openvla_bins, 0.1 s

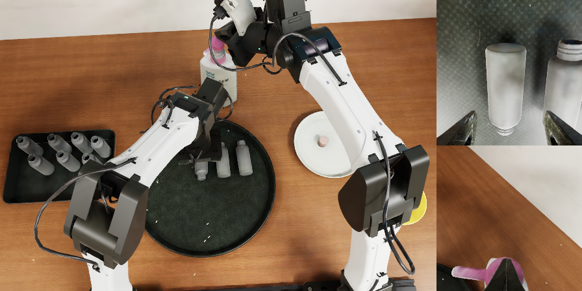R 4 -228 754, -70 -26 67, 57 -76 30, 0. L -40 28 882, 5 36 93, 100 -8 -2, 51. Camera 891, -2 -37 -93

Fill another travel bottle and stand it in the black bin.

128 128 128 128 128 128 1 128 128 128 128 128 128 140
